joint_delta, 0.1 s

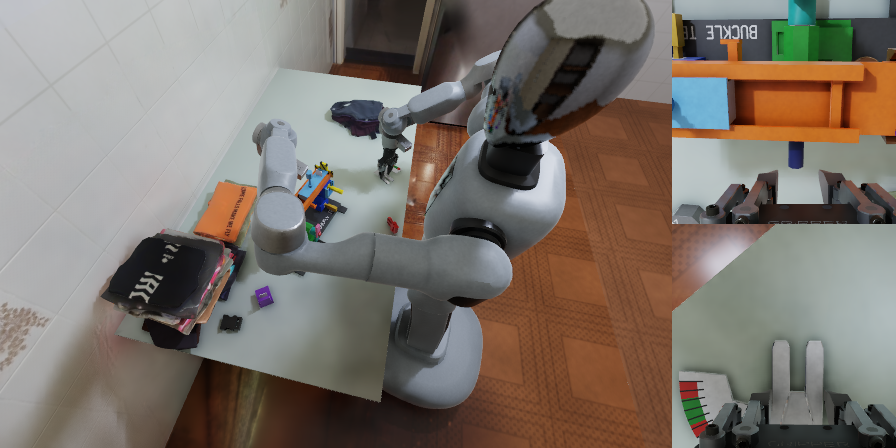R joints -42 7 -28 106 -38 31 -55, 295 -445 13, 0 0 -100, 51 86 0, 39. L joints -32 -72 78 -79 9 -31 64, 563 -17 210, 16 -10 -98, 11 99 -8, 32. Camera 134 540 1041, 21 -53 -82, -93 -38 0

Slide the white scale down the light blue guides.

R501499501502502500497461 L500500500500500500500501
